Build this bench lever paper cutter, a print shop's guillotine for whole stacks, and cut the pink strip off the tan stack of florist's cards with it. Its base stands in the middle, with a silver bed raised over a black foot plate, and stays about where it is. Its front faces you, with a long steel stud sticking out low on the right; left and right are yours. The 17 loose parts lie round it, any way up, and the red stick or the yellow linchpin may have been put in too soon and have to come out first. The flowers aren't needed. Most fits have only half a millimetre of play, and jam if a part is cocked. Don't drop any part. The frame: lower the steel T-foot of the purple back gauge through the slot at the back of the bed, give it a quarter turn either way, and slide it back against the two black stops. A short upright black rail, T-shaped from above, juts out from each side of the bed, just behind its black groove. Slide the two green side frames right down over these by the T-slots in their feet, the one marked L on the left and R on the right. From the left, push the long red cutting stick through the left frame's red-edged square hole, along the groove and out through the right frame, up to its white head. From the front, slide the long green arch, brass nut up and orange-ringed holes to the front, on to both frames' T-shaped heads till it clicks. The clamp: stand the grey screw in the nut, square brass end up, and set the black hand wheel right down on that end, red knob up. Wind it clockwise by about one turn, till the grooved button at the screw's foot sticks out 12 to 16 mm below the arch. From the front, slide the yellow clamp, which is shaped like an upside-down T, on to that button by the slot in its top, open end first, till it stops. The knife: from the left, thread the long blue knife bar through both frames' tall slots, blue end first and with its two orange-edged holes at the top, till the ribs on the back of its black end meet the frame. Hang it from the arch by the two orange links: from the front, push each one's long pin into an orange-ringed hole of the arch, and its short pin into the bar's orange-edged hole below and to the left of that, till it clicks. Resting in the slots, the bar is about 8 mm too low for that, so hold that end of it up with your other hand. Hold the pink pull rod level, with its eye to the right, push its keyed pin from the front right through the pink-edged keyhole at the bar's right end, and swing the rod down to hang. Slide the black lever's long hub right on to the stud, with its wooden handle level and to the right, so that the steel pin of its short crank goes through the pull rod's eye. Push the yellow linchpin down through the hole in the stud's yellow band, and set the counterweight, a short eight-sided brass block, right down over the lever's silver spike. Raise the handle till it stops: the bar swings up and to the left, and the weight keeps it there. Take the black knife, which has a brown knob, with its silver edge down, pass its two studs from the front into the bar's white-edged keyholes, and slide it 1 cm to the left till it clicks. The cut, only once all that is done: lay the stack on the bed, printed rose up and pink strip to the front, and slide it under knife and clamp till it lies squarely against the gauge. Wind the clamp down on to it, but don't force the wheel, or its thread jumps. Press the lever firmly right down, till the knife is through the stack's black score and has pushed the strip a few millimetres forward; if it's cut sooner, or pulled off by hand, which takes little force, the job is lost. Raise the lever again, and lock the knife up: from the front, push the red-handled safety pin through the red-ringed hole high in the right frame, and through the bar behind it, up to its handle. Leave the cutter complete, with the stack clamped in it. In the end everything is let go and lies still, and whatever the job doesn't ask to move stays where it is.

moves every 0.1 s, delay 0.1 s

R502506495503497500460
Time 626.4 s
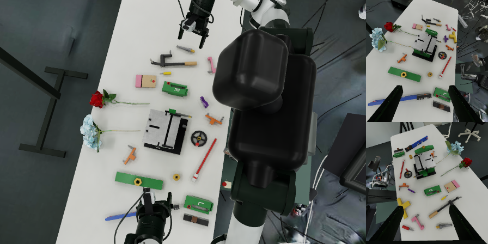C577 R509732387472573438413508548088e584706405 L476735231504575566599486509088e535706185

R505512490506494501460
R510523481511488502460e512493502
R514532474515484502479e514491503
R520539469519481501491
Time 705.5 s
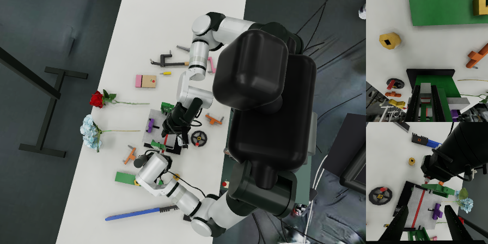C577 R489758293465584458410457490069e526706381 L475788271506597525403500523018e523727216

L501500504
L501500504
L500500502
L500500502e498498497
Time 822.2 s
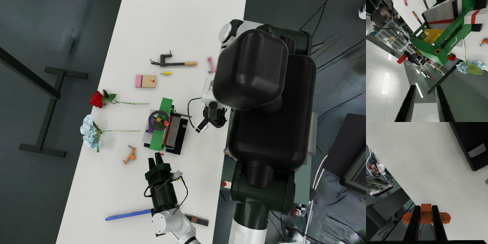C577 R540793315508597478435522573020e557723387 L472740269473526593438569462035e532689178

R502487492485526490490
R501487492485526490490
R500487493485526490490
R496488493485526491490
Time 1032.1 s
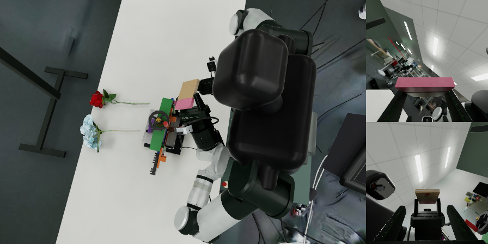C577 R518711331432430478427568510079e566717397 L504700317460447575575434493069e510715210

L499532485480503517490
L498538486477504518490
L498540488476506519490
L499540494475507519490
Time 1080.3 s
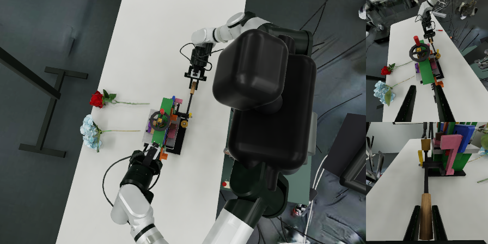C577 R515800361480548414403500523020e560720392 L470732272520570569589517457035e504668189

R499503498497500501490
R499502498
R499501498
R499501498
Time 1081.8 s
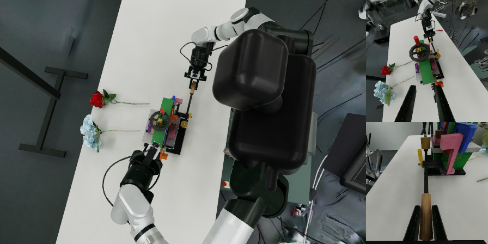C577 R515799361480552417403500523020e565717397 L470732272520570569589517457035e504668189

R500491499505500499490
R500490498506499499490
R500492498505499499490
R500492498505499499490
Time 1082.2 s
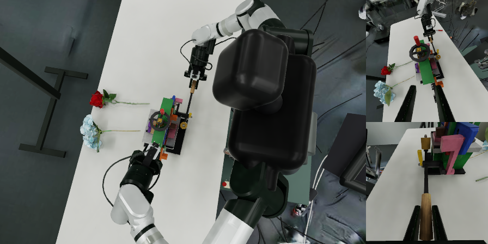C577 R515796361481559422403500523020e569711402 L470732272520570569589517457035e504668189

R500490498506500499490
R500489497506500499490
R500492498504499500490
R500492498504499500490
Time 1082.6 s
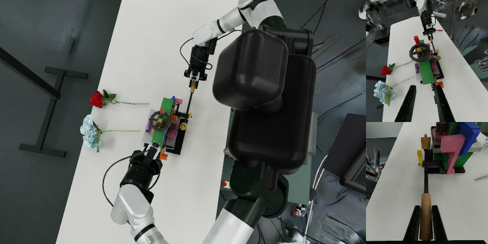C577 R515793361483566427403500524020e571705407 L470732272520570569589517457035e504668189

R499490497506500499490
R499489497507499499490
R499492497505499500490
R499492497504499500490
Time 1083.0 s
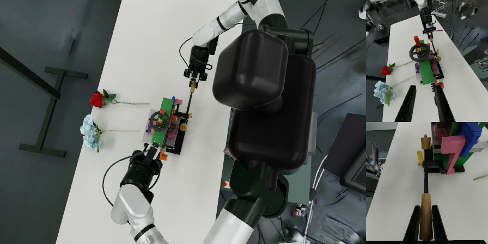C577 R514790360484572432403500524020e570700410 L470732272520570569589517457035e504668189

R499490496505499499490
R499489496507499499490
R499492496505499500490
R499492496504499500490
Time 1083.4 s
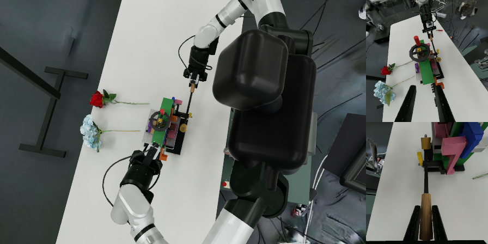C577 R514787360485578439403500523020e568694412 L470732272520570569589517457035e504668189

R499491495506500499490
R499489495507499499490
R499492496504499500490
R498492495504499500490
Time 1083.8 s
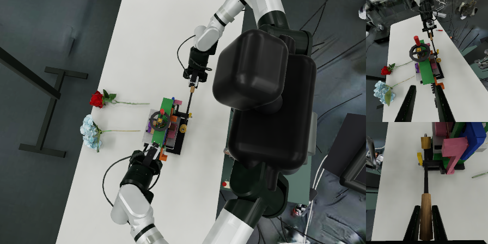C577 R514784358487583445403500524020e566689414 L470732272520570569589517457035e504668189

R498491495506500499490
R498490494506499499490
R498492495504499500490
R498492495504499500490
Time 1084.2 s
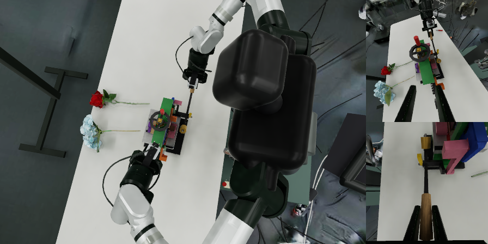C577 R514781357489587452403500524020e563686414 L470732272520570569589517457035e504668189

R498491494506499499490
R498490493506499499490
R498492494504499500490
R498493494504499500490
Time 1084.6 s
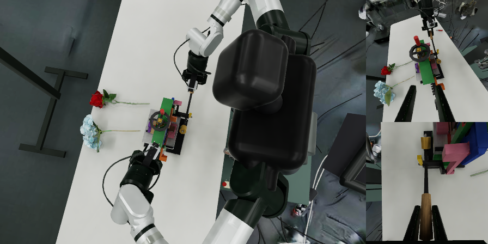C577 R513778356490591459403500524020e560685414 L470732272520570569589517457035e504668189

R498492493506500499490
R498491493506499499490
R498493494504499499490
R498493494504499499490
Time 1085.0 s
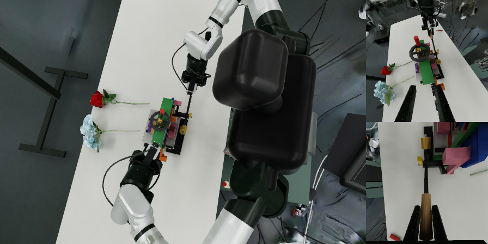C577 R513775354492594467403500524020e558685414 L470732272520570569589517457035e504668189

R498493493506499499490
R498492492506499499490
R498494493504500500490
R498494493504500500490
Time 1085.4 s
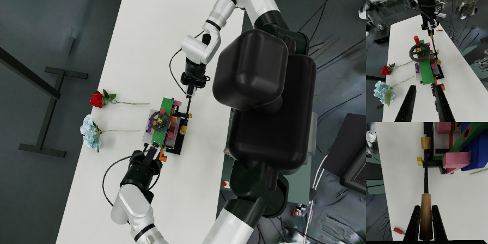C577 R513773352494597475403501524020e554687412 L470732272520570569589517457035e504668189

R498493492506499499490
R497492491506499499490
R497494493504499500490
R498497495
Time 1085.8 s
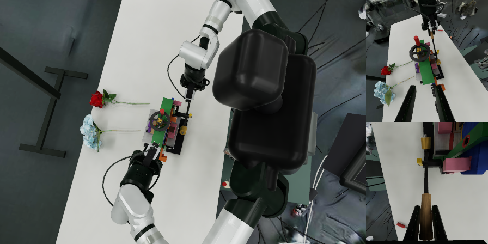C577 R512771350496598483403500524020e550689410 L470732272520570569589517457035e504668189

R499499497
R499499498
R499499498
R499499497
R499499497
R499499498
R499499498
R499499497
R499499497
R499499498
R499499498
R499499498
R499499498
R499499498
R499498497500500500490
R499498496
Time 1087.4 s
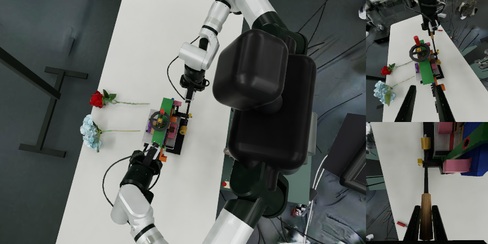C577 R512770349496599484403500523020e549689410 L470732272520570569589517457035e504668189

R499498496502500500490
R499498497
R499498497502499500490
R499499497
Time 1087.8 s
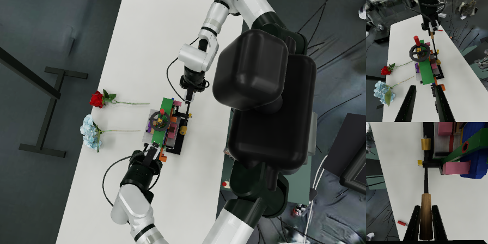C577 R512769349496599486403500523020e547690409 L470732272520570569589517457035e504668189

R499499497501500499490
R499499497
R499498497502500499490e490496497
R499499497e489495497
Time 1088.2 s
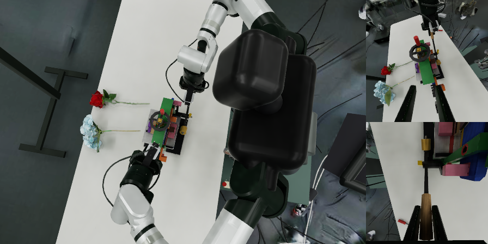C577 R511769348497599488403500523020e545690408 L470732272520570569589517457035e504668189

R499499497502500500490
R500499497
R500500500
hold
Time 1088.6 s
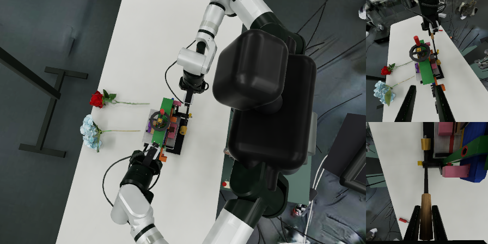C577 R511768347498599490403500523020e543689407 L470732272520570569589517457035e504668189

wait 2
R500500500500500500514
R500500500500500500512
R500500500500500500510
hold
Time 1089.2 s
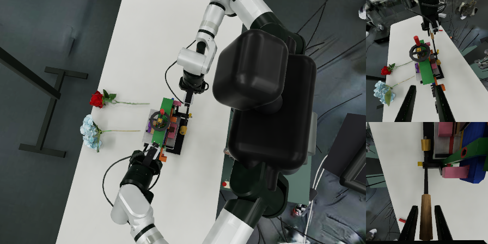C577 R511768347498599490403500523030e543688407 L470732272520570569589517457035e504668189

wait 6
R500492501
R500483502
R501473505
R502468508501499500500
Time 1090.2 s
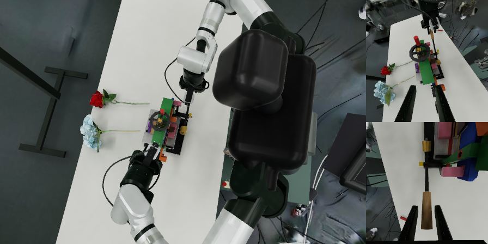C577 R512764347498599490403501523030e543686408 L470732272520570569589517457035e504668189

R509477518502496501500e510469512
R516488527503493502500e519468514
R529496542505488501500
R537499551506485501500
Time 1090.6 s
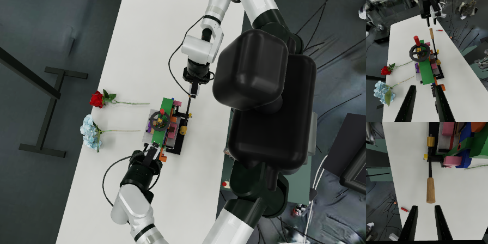C577 R517756355497600492401498513030e549674413 L470732272520570569589517457035e504668189

R543501558508485501500
R545501558508485501500
R547505556507485500500
R548509554507484500500
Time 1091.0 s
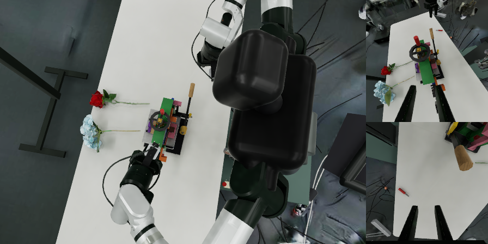C577 R532756376494600500401494487030e568658417 L470732272520570569589517457035e504668189

R548521543508483500500
R549532533509482500500
R547547517507482499500
R545556505506483499500
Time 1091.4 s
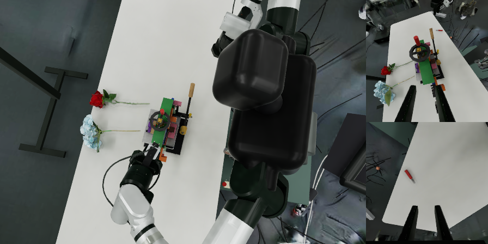C577 R548766393489599511409494460030e578652416 L470732272520570569589517457035e504668189

R543559497505482499500
R542559498505483496500
R530536497503492500500
R531533500503493502500e616547458
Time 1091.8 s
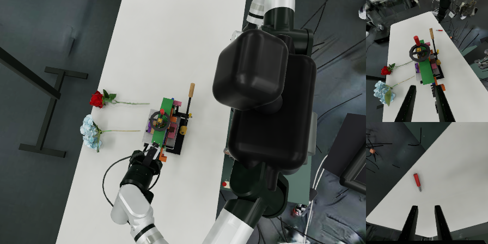C577 R559786392486598514422497438030e583672416 L470732272520570569589517457035e504668189

R538538508506492502500e630551434
R543534519509495500500e615541430
R546527526510500499500e589527434
R537515519506503498500e549511457
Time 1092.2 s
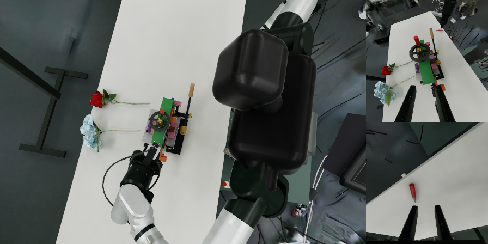C577 R563797390479597515432497426030e610687404 L470732272520570569589517457035e504668189

R517505505501504498500
hold
hold
hold
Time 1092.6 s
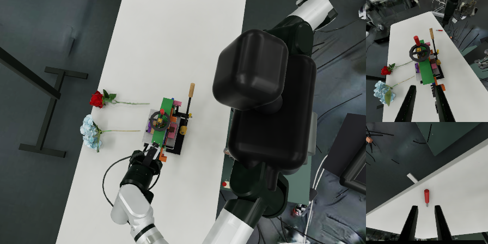C577 R570799393482597518430500429030e620690395 L470732272520570569589517457035e504668189

hold
R499510501
R497520503
R494527503
R492529503e499528484
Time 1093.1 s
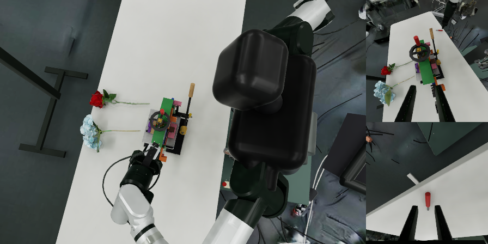C577 R570805395482597519430501428030e619693394 L470732272520570569589517457035e504668189

R494523501e502524482
R495515500
R497507500
R498502499
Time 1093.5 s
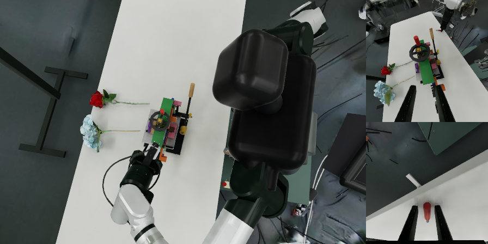C577 R568812396482597519430501428030e618701390 L470732272520570569589517457035e504668189

R501501498499499501469
R501501498499499501469
R502501499500500500483
R502501500500500499487
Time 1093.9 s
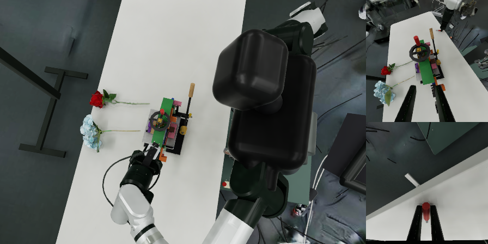C577 R567813396481596518431500428013e618701390 L470732272520570569589517457035e504668189

R502501499500500499487
R502501499500500500487e503501496
R502493499
R502485499
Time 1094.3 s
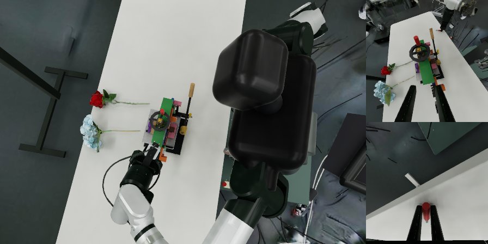C577 R567812396481596518431500428013e619701390 L470732272520570569589517457035e504668189

R503475499
R504469499e516480496
R505475499e516485492
R505483499
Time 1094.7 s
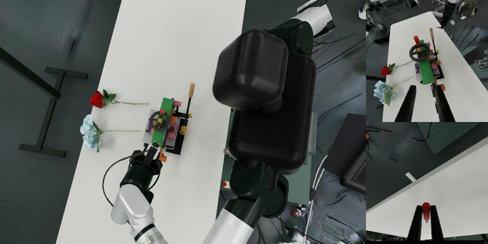C577 R567802395481596518431500427013e622695390 L470732272520570569589517457035e504668189

R503492499
R502497500
hold
hold
